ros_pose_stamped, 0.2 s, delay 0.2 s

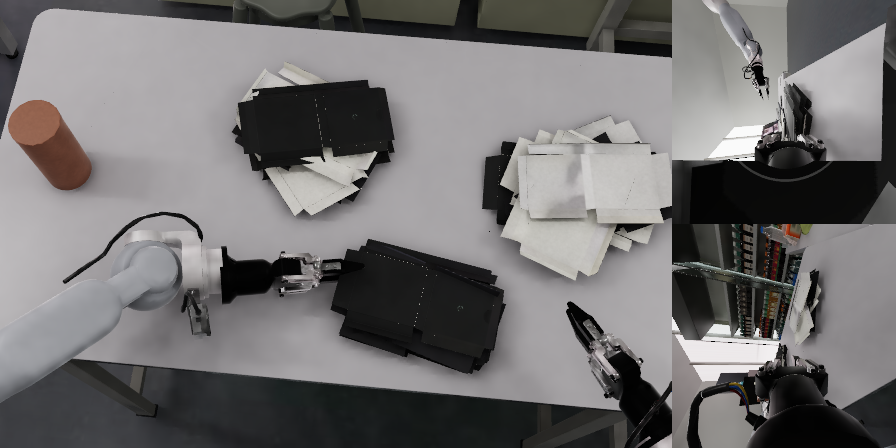R 447 -324 119, 80 56 -21, -10 -22 -97, 25. L 488 -34 53, 25 -96 -13, 1 14 -99, 29. Camera 141 -54 1117, 36 5 -93, 14 -99 0
right_pose: {position: {x: 0.4469, y: -0.3237, z: 0.1188}, orientation: {x: -0.710, y: 0.319, z: -0.325, w: 0.537}}
right_gripper: {position: 0.0248}
left_pose: {position: {x: 0.4885, y: -0.0336, z: 0.0529}, orientation: {x: -0.078, y: 0.747, z: -0.652, w: 0.100}}
left_gripper: {position: 0.0291}

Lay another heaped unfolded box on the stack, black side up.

right_pose: {position: {x: 0.4469, y: -0.3239, z: 0.1189}, orientation: {x: -0.710, y: 0.318, z: -0.325, w: 0.537}}
right_gripper: {position: 0.0241}
left_pose: {position: {x: 0.4950, y: 0.0192, z: 0.0606}, orientation: {x: -0.102, y: 0.749, z: -0.644, w: 0.122}}
left_gripper: {position: 0.0238}
